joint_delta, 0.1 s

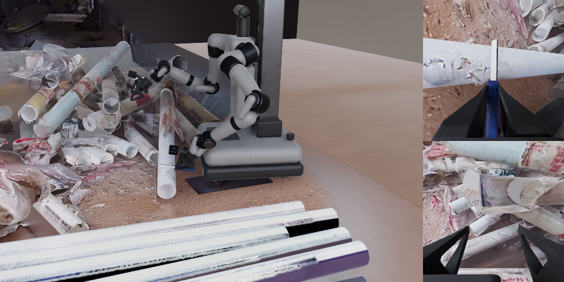R joints 0 19 4 -126 8 73 0, 592 -277 349, 74 -12 -66, 2 -98 21, 89. L joints 21 66 -24 -116 68 11 0, 360 185 108, 55 -47 -69, -10 -86 50, 19. Torso joints 60. Base. Camera 406 2010 901, -10 -93 -34, -99 11 0

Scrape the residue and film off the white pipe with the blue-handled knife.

L498515510514520507475481 B500500500
